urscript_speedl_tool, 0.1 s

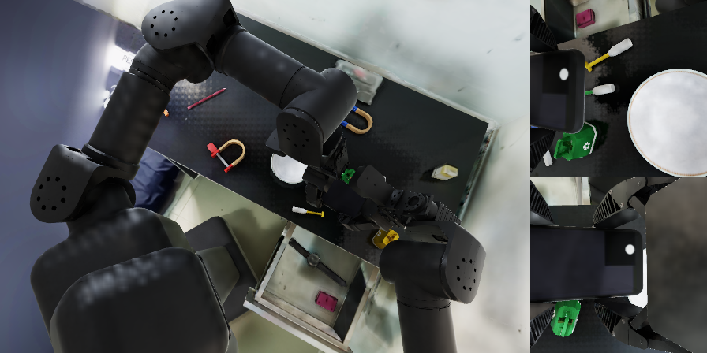R 209 684 86, -33 92 22, 56 0 83, 78. L 160 687 118, 29 94 -19, 55 0 84, 78. Camera 808, 0 98 21, 100 0 0

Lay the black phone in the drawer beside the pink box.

speedl(in_tool([-0.010, -0.004, 0.009, 0.01, -0.03, 0.01]), a=5) # right
rq_move(153) # right
speedl(in_tool([-0.005, -0.001, -0.004, 0.00, 0.00, 0.00]), a=5) # left
rq_move(1) # left
